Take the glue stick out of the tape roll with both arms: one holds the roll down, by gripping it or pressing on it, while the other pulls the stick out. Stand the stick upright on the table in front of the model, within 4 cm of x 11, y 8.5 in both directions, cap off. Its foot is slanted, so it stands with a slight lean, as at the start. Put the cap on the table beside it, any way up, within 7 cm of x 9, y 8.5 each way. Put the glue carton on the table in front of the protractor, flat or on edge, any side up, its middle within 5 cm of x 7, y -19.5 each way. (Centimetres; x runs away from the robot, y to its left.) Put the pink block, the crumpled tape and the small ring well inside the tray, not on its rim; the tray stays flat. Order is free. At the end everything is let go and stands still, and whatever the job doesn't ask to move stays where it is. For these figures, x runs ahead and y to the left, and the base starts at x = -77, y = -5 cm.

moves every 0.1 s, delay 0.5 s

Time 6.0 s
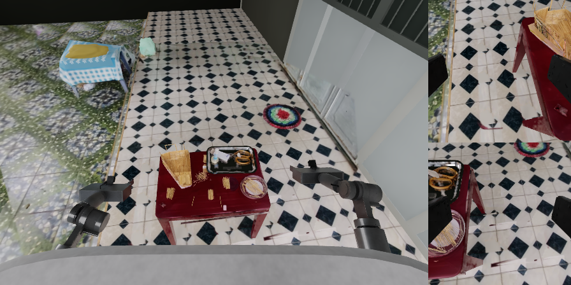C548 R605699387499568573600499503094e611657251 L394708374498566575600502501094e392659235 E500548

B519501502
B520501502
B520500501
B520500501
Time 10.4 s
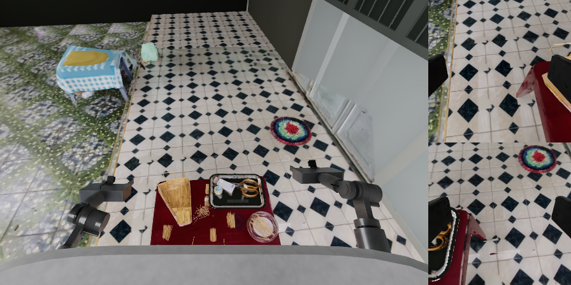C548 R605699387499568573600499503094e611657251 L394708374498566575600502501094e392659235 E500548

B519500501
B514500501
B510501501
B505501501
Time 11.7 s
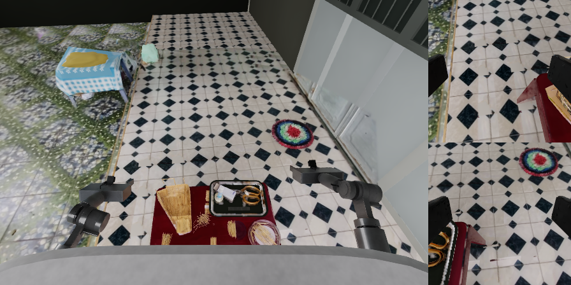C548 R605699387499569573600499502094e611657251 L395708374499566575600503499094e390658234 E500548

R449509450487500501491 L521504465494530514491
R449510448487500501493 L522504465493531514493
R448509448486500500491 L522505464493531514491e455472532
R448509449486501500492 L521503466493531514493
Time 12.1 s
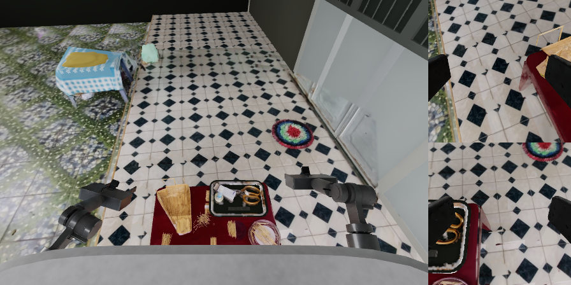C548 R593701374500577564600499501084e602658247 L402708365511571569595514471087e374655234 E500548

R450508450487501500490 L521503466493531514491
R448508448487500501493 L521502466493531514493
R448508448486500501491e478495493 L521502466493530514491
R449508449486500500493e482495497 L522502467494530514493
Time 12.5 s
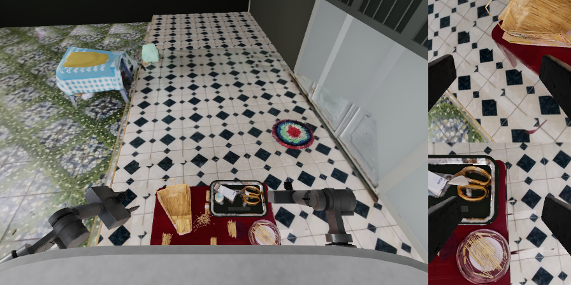C548 R572705352500588547600499501072e587657241 L413711349524582553566526430075e352645241 E500548

R450508449487500500491 L523502467494531514491
R448508449487500500492 L523502467493531514492e531512524
R451511451487500500491e483494499 L523502467493531514491e540519518
R457513457488501500494e492497504 L524503466493530513493
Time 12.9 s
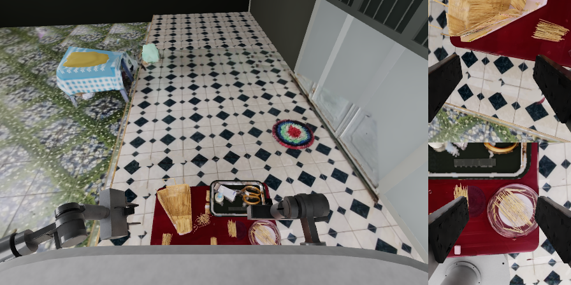C548 R550709329500596528600500500059e572655236 L422712333526592531520526406064e343637257 E500548

R477518476493500500500 L522505470494528512492
R494521493 L519508475495525511494e544519504
R499512499e514506506 L512514486497513506500e532521486
R500503499e516507510 L506520493
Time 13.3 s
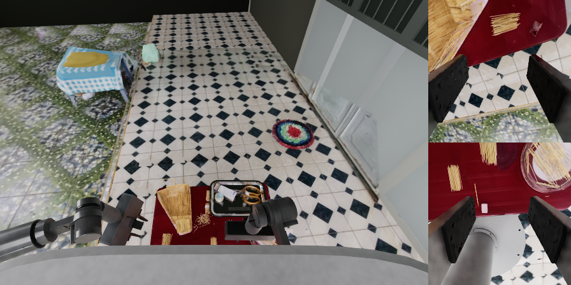C548 R528713308500600508600500499046e562652233 L431713319515598512470516406052e351637271 E500548

L500513498
L500503499e503504493
Le503504494
hold
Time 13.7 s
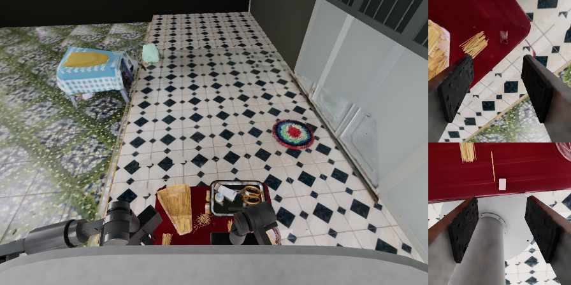C548 R520720299500600499600500499042e561651234 L439716307501600501435501424043e367643276 E500548

hold
hold
hold
R500507500e501507499 L500507500e500507500
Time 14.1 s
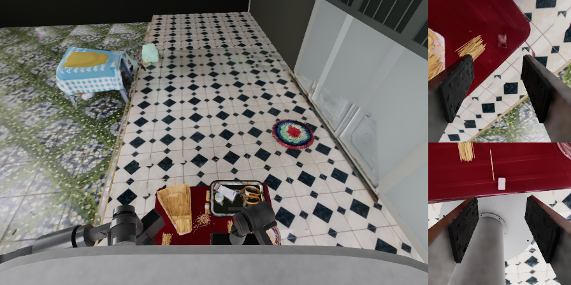C548 R520720298500600500600500499042e564653237 L439721307500600500435500424043e370647272 E500548

R500514500e501514499 L500514500e500514500
R500518500e500518499 L500518500e500518500
R500518500e500518499 L500518500e500518500
R500518500e501518500 L500518501e500518500
R500518500e501518500 L500518500e500518500
R500518500e500518499 L499518500e499518499
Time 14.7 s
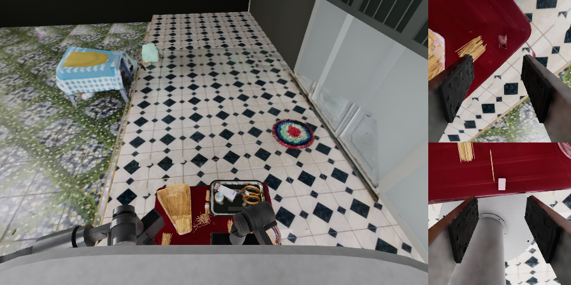C548 R520720299500600500600500499042e564653237 L439720307500600500435500424043e370647272 E500548

R500517500e500518499 L500518500e500518499
R500517500e501518499 L500518500e500518500
R500518500e501518499 L500518500e499518500
R500518500e501518499 L500517500e500518500
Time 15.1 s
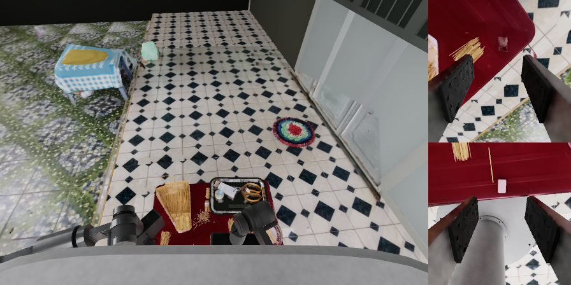C548 R520720299500600500600500499042e564653237 L439721307500600500435500424043e370647272 E500548

R500518500e501518499 L500517500e499518499
R500518500e500518499 L500518500e499518499
R500518500e500518499 L500518500e499518500
R500518500e501518499 L500518500e499518500
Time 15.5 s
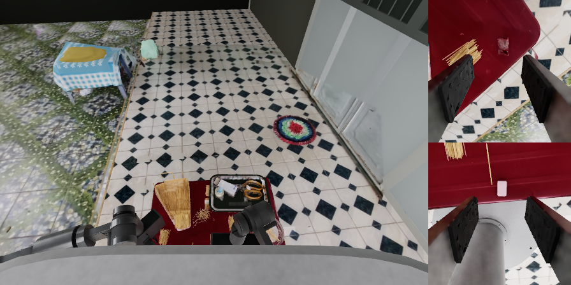C548 R520720298500600500600500499042e565653237 L439721306500600500435500424043e370647272 E500548

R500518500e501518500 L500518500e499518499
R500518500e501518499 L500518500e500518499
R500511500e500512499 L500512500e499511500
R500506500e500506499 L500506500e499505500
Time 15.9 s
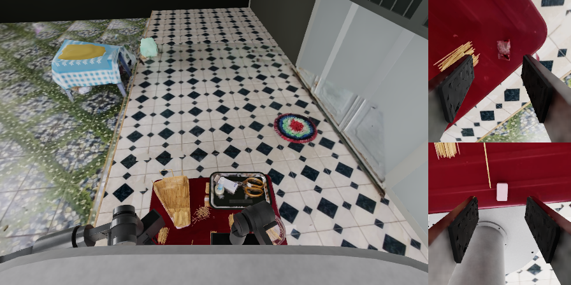C548 R520720299500600500600500499042e565653237 L439721306500600500435500424043e370647272 E500548

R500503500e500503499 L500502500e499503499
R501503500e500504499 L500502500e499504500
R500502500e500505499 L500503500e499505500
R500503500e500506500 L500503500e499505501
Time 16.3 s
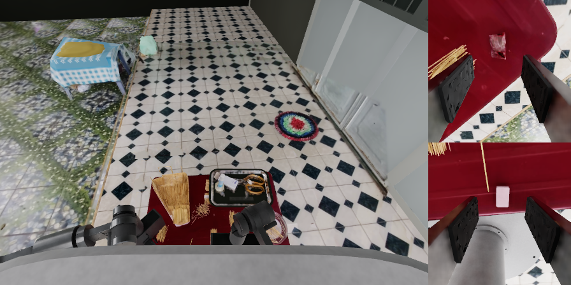C548 R520720298500600500600500499042e565652237 L439721306500600500435500424043e370647272 E500548

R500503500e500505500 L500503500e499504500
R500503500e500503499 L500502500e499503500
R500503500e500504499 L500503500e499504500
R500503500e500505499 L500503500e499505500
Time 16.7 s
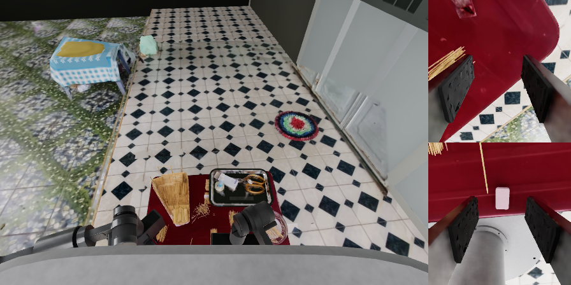C548 R520721299500600500600500499042e565653237 L439721306500600500435500424043e370647271 E500548

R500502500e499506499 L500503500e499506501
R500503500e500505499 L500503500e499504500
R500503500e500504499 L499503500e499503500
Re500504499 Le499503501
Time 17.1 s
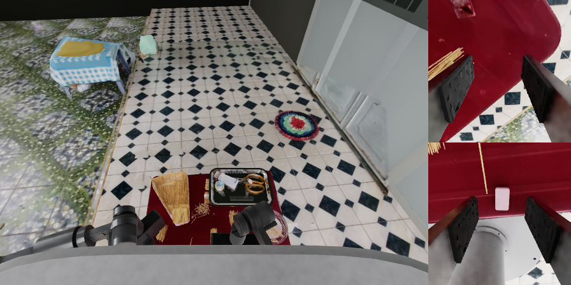C548 R520721298500600499600500499042e565653237 L439721306500600500435500424043e370647271 E500548

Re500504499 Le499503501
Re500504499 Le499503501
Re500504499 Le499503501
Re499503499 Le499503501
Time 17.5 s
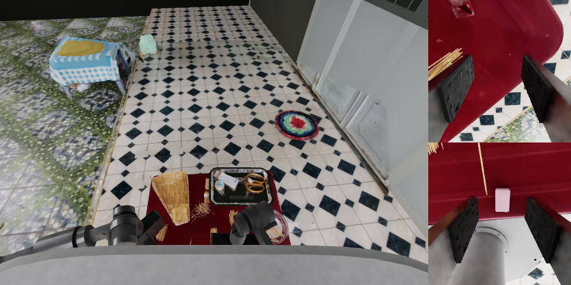C548 R520721298500600500600500499042e565653237 L439721306500600500435500424043e371647271 E500548

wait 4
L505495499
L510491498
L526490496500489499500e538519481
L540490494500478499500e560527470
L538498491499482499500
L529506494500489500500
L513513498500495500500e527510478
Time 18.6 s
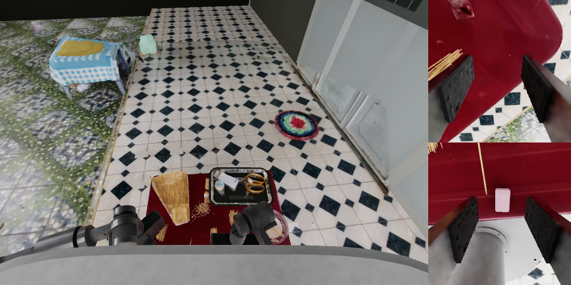C548 R520721298500600499600500499042e565653237 L441720305500600500435499424043e375649269 E500548

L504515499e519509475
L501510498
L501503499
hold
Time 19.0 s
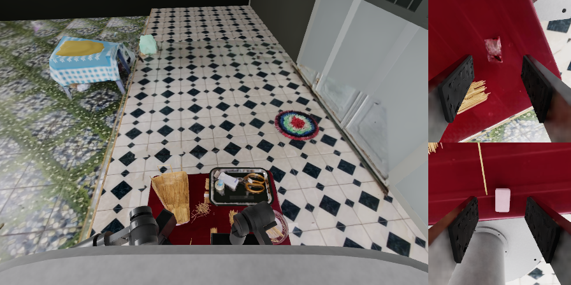C548 R520721298500600499600500499042e565653237 L454718304501600500453500412043e390655263 E500548

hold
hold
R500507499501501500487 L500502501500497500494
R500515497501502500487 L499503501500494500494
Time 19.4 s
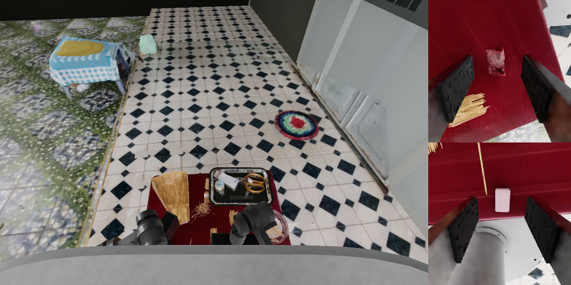C548 R520721298500600499600500499042e565653237 L456722303501600500456500410043e396657257 E500548

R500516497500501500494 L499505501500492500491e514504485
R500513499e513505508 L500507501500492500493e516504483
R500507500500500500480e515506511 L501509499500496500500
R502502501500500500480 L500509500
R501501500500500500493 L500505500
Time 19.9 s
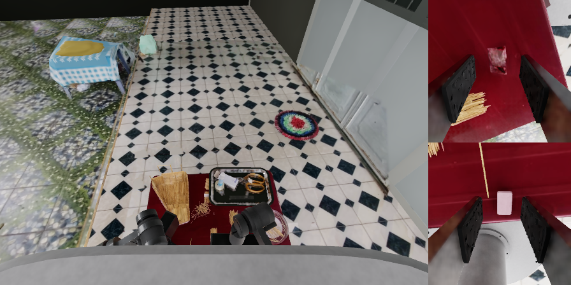C548 R520723299499600500600501498032e565653236 L456723304501600500458500409039e397658256 E500548

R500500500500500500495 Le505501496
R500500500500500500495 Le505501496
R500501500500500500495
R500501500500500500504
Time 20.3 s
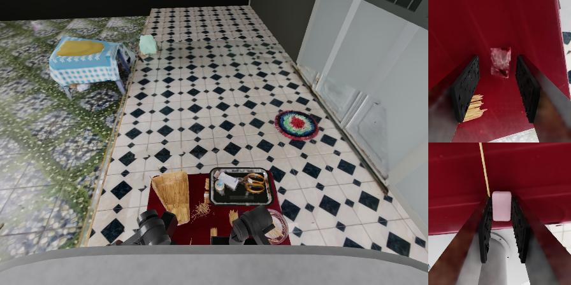C548 R520727298499600500600501497015e569654238 L456726304501600500466501406032e400659251 E500548

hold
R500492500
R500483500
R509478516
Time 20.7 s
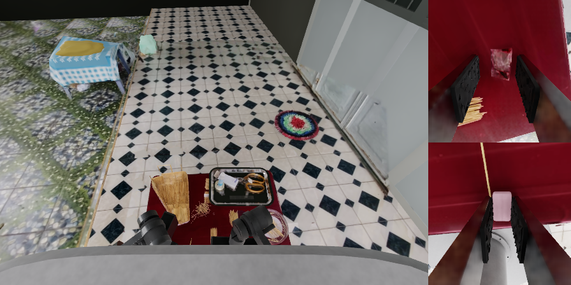C548 R520727298499600500600501497015e569654238 L456726305501600501466501406032e401659251 E500548

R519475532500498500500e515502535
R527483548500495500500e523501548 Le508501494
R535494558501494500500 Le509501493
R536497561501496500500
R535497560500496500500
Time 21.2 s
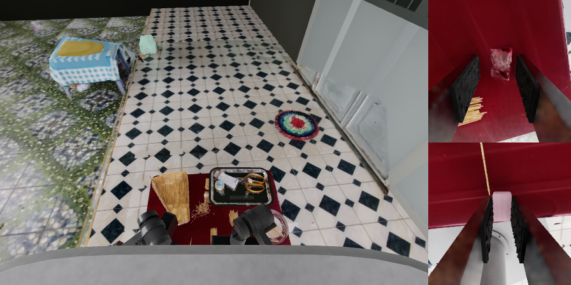C548 R521723298500600500600500497015e570654240 L456726305500600501466501406032e401659250 E500548

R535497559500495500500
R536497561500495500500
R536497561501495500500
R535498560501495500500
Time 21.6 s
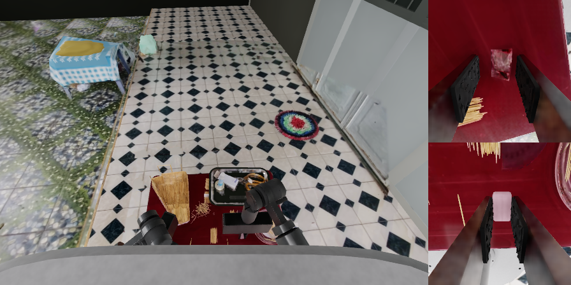C548 R532717318500600500600500505015e577654257 L456726305501600501466501406032e403659249 E500548

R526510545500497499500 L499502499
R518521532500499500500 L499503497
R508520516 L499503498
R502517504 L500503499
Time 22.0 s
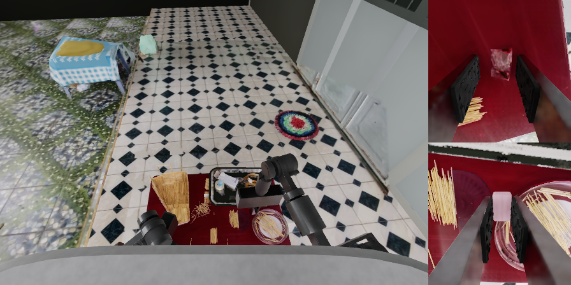C548 R546716343500600500599500513015e584648276 L456726305501600501466501406032e403659249 E500548

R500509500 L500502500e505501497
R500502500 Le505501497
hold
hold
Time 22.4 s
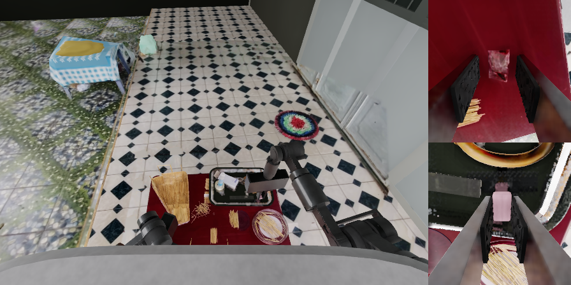C548 R556722360500600500599500516015e589642289 L456727304501600500466501406032e403659248 E500548

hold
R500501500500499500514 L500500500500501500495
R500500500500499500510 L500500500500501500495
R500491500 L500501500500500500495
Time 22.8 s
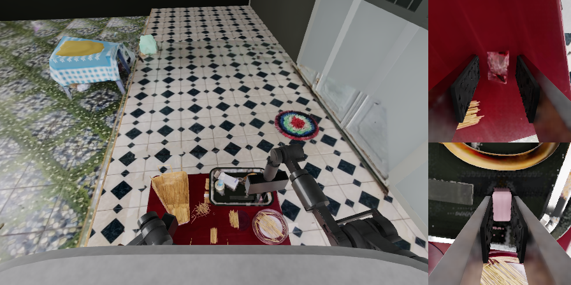C548 R557725360500600500599500516015e589642290 L456727304501600500466501406032e404659247 E500548

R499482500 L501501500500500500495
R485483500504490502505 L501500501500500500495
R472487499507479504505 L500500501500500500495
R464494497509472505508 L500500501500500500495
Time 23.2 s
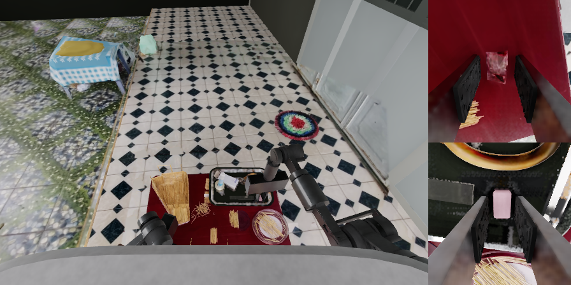C548 R557725360499600500599501516024e589642290 L456727304501600500466500406030e404659247 E500548

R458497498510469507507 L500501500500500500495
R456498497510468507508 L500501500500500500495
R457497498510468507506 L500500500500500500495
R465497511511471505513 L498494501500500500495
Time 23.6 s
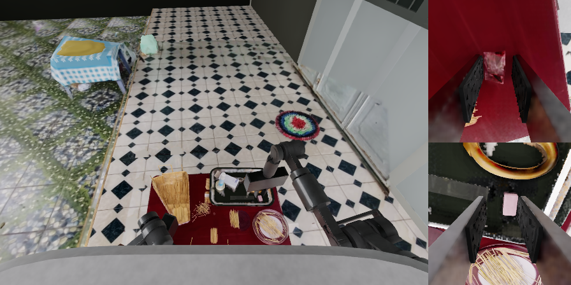C548 R553718361497600504596502527028e589643288 L456727303500600500466500406025e404659247 E500548

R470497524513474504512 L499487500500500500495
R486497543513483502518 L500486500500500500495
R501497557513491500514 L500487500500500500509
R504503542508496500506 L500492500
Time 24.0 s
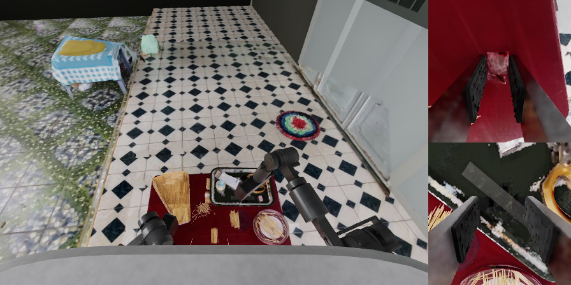C548 R535716360483598514573503568040e589646284 L456727303501600500466500406019e404659247 E500548

R502510520503498500500 L500498500
R501507507
R500502502
hold
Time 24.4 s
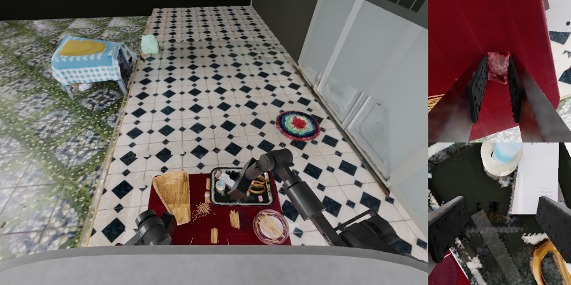C548 R525715373473593524547491588066e589644287 L455723303500600499466499406018e404659247 E500548

hold
hold
hold
R499507500
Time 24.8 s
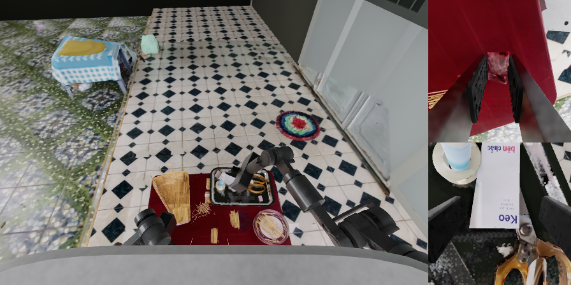C548 R527718381472592529545486588069e589641292 L455722303500600499466499406018e404659247 E500548

R498514501
R499515500
R500512500
R501507502500499500480
R502502504500499500480
R502500504500500500477
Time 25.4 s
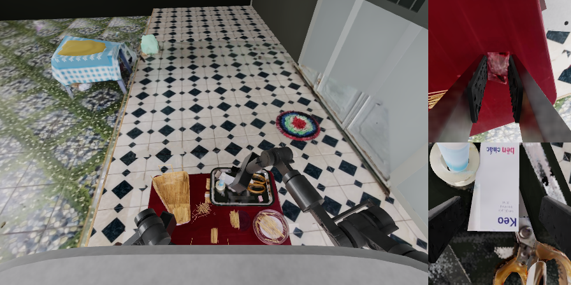C548 R526720382472592529545486588069e589641292 L455722303500600499466499406018e405659247 E500548

R501500502500500500482
R500500501500500500490
R500501500500500500492
R500501500500500500492
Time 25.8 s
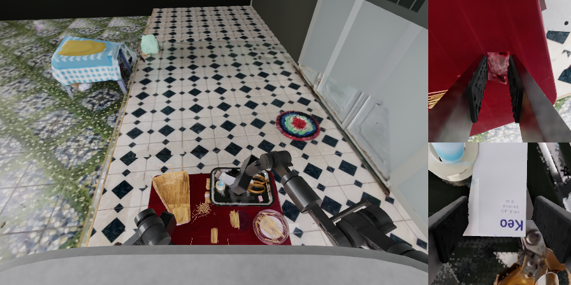C548 R527724382472592528544486589054e588640292 L455722303500600499466499406018e405659247 E500548

R500500500500500500492
R502494504
R504488508
R504470510 L500492500
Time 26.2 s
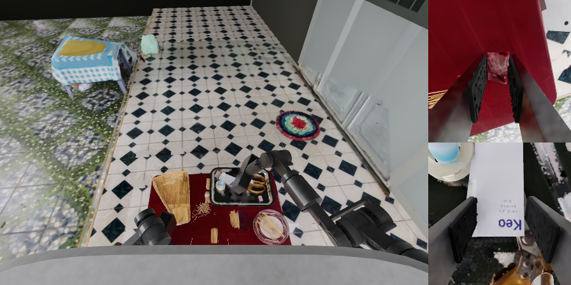C548 R527724383472592528544486589042e588639293 L455722303500600499466499406018e405659247 E500548

R505455512 L500484500
R504444507 L506469506500499499500
R503438501 L511456510500498499500
R506461473 L526469524502485495500
R509486448 L539486536504473491500
R512507435499498499490 L546495542504469490500
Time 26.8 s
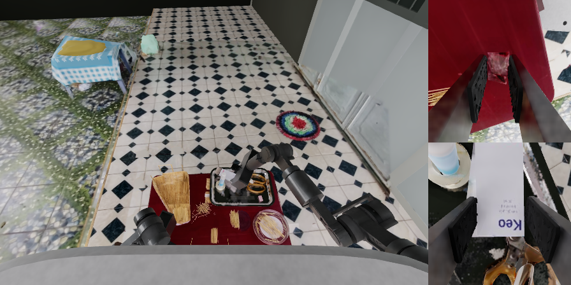C548 R527712386472592528543486589042e589638295 L455718303500600499466499406018e407659249 E500548

R511512436499496500490 L549498545503469490500e528490520
R511517435498489500490 L551499547503470490500e522489524
R511520434497483500490 L549499547504471491500
R511520436497482501490 L550499547504470490500
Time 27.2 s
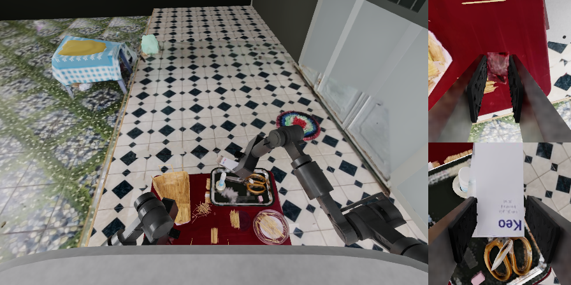C548 R529694380471591529544485589042e594639294 L463706310505600502481503402018e415657254 E500548

R511520436497482500490 L551498546504470490500e527485519
R511520436497482500490 L550498546503469490500e511484534
R510519436497481500490 L549498547504470490500
R510524439497482500490 L542508542504474492500
